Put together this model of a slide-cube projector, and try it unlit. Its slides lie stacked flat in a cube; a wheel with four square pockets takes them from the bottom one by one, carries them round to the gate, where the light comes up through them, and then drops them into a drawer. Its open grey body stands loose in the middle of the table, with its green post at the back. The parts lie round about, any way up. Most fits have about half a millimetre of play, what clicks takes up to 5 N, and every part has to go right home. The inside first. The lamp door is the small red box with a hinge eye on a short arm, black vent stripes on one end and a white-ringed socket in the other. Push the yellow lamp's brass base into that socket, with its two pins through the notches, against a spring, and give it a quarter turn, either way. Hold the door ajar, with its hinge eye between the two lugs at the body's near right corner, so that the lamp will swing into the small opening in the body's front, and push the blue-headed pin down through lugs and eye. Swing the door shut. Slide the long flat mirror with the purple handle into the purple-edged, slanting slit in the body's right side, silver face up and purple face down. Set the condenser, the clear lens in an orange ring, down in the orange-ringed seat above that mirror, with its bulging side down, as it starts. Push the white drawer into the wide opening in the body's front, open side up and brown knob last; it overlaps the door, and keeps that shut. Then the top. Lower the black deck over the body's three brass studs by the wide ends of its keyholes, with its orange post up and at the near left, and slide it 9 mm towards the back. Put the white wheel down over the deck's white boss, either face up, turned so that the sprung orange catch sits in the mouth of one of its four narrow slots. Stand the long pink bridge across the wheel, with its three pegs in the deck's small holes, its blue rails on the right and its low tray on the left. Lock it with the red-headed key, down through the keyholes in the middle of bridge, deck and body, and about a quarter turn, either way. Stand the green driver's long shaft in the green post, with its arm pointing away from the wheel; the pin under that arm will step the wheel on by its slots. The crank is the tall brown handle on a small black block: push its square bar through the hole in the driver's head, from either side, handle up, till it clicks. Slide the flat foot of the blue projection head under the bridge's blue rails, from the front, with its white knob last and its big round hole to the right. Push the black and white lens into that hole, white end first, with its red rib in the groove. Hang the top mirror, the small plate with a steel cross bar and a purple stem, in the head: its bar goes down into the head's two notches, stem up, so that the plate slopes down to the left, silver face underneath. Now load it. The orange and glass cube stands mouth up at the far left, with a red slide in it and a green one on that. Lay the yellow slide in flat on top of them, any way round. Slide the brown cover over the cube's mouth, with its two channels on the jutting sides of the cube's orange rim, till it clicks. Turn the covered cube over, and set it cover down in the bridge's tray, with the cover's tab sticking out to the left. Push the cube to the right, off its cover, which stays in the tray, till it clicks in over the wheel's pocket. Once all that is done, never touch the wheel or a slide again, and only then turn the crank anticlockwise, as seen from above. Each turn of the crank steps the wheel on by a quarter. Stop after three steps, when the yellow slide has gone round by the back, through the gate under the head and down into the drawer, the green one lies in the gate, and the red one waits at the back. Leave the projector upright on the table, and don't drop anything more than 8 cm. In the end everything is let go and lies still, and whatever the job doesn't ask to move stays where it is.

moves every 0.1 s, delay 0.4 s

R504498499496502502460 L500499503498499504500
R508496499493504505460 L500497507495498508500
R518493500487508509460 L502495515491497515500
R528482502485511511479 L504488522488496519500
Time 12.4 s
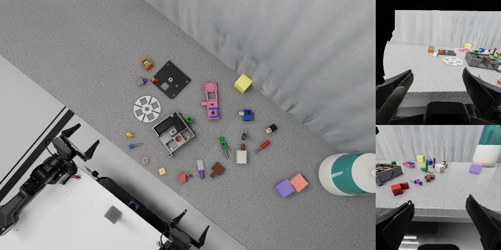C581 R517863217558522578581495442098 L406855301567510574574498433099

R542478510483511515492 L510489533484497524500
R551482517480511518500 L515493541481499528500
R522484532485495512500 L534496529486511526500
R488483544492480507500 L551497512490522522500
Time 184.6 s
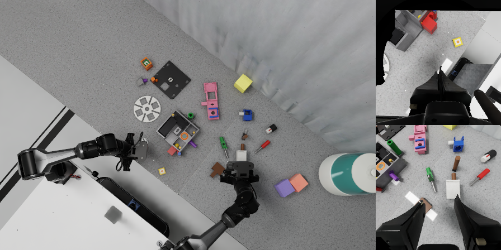C581 R557858270495582557600505501054 L459857279536593497491500400000

R505494510504502496500
R504490507504502496500
R503490506504501497500
R502489506503501497500
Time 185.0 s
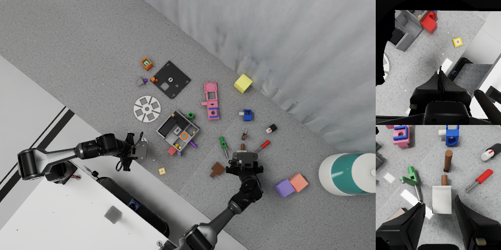C581 R561868276497584554600503501054 L459857279536593497491500400000

R502489506503501497500
R502489506503501497500
R502490504503501498500
R501492503
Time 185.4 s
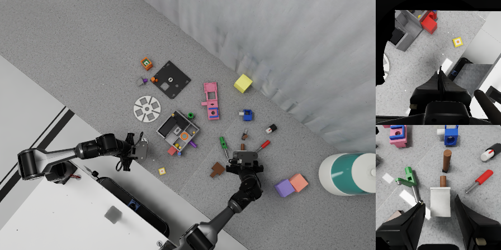C581 R562869277498584555600502501054 L459857279536593497491500400000

R501495502
R501497501
R501498501
hold
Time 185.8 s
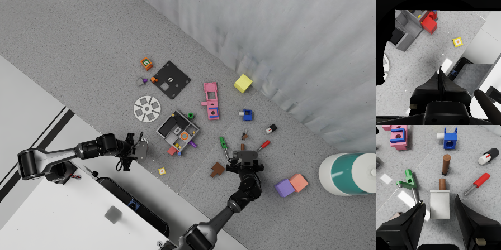C581 R562867278500583556600500501054 L459857279536593497491500400000

hold
hold
hold
hold
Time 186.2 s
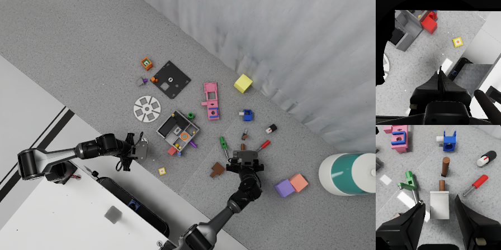C581 R562866278500582557600500501054 L459857279536593497491500400000

R499505502
R499511504499501500500
R499515505
R498520506
R498522504
R498521503
R498517502
R498515501
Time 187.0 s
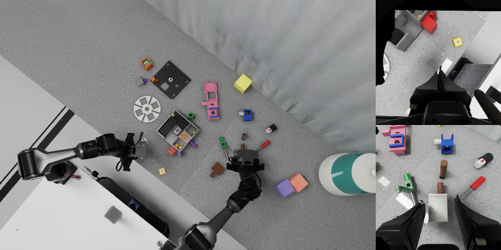C581 R563867280502582558600498499054 L459857279536593497491500400000

R498512501
R498511500
R498510499
R498508499
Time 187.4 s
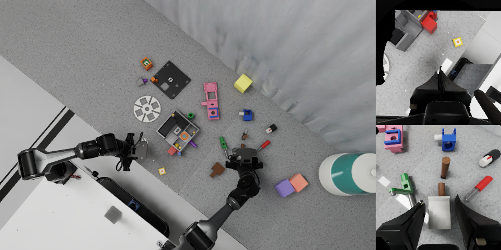C581 R562871281502582558600499498054 L459857279536593497491500400000

R498508499
R498508499
R498507499
R498505499
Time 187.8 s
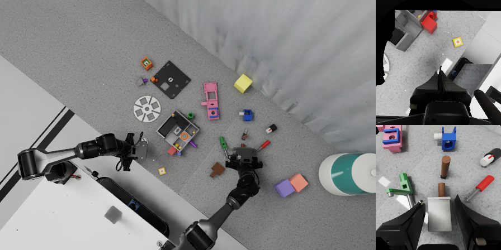C581 R562871281502582557600499498054 L459857279536593497491500400000

R499503499
hold
hold
hold
hold
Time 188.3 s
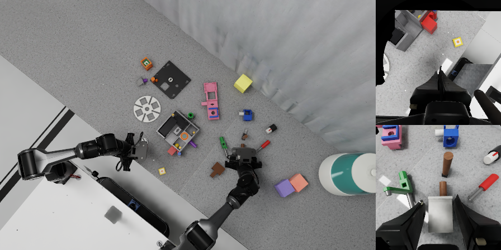C581 R562873281501582557600500499054 L459857279536593497491500400000

R500500500500501500460
R500500500500501500460
R500499500500501500461
R500499500500500500464
R500499500500500500464
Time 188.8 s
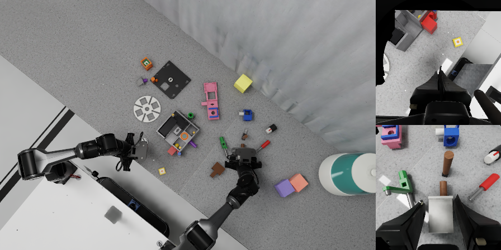C581 R562873281501582557600500499040 L459857279536593497491500400000

R500500500500500500464
hold
hold
hold
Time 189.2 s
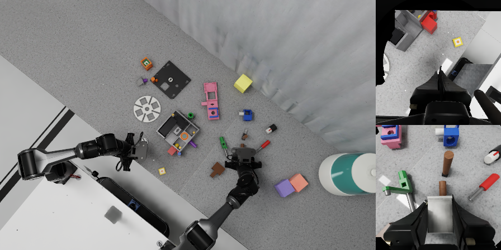C581 R562873281501582557600500499037 L459857279536593497491500400000

hold
R500489498 L498491498497497497532
R499478497 L495483496493494493532
R490463493496503488490 L491466491487490486522
R483450491494506476490 L488454487483487481500
R471437494500505465490 L486441484479484476500
R465432499506501460490 L485434482477483472500
R457434502514492461490 L490438481477484472500
R452437506519485463490 L495446482479486473500
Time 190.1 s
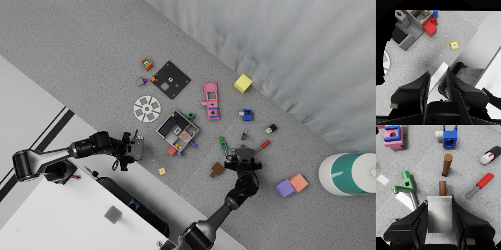C581 R559866279510585552600491496037 L457849277547588491499491400032

R445446505522478466490 L509471488485491482500
R438452505523473469490 L519493492490494490500
R432456504524470472490 L519502498494496496500
R428457505525468474490 L514503499495497498500
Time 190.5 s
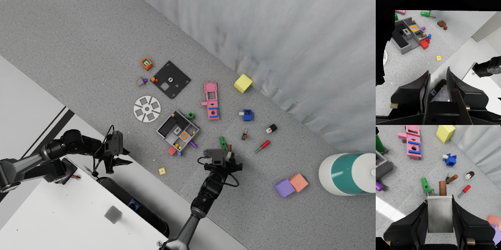C581 R542846278536571561589454500037 L451829272572568484509469405032

R425458506525467477490 L510501499496498498500
R422459506525466479490 L508500499496498498500
R418463504523464482490 L508500499496499498500
R413467502521462485490 L508499499496499498500
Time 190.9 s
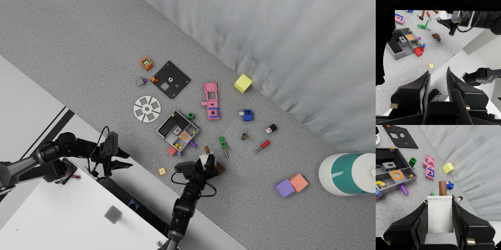C581 R520834276530545584572431511037 L454827270577562484510464407032

R410483499516458489490 L507500500497499499500
R409497497512455491490 L504500500
R422519495503456495490 L502500500
R436536495495459498490
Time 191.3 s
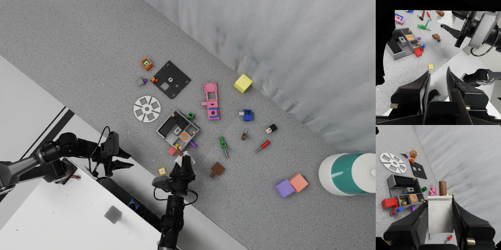C581 R495823275505520598552416514037 L455827270578561483510461408032

R458541495489469502490
R472538494488477504490
R486524498491487504490
R494514502494494504490
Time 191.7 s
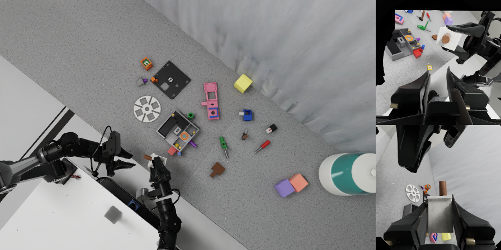C581 R469824272461512591535410527037 L456827270578560483511460409032

R499508505496498505490
R501505507497499505490
R502505507497500505490
R502505507497500505490
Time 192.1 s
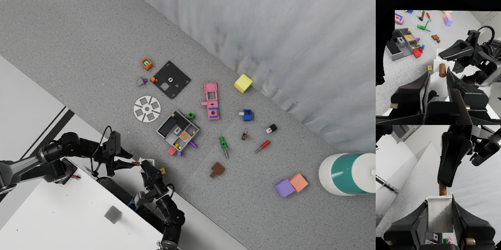C581 R461832269445520581528413540037 L456827270578560483511460409032

R502503506498500504490
R502499505
R501497503
R501497502
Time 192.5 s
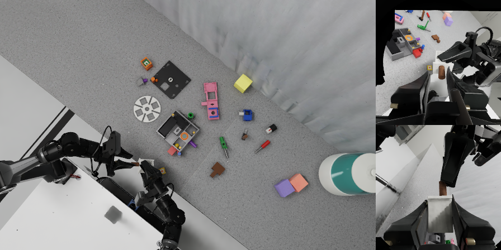C581 R461834269444521580529414543037 L456827270578560483511460409032

hold
hold
hold
hold
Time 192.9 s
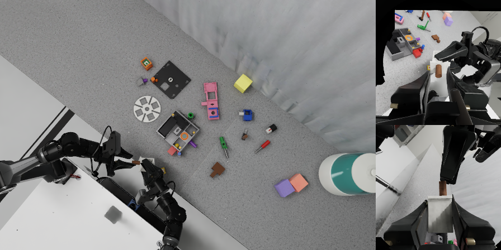C581 R462833270443520580531415543037 L456827270578560483511460409032

L504503498
L508506497499500499500
L511509497
L512511498498499500500
L511511498
L509510498
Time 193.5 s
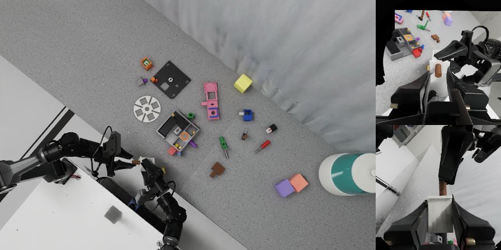C581 R462833271443520580531415543037 L457827270578560483510460409032

L507508498
L505507499
L502505499
L500504500
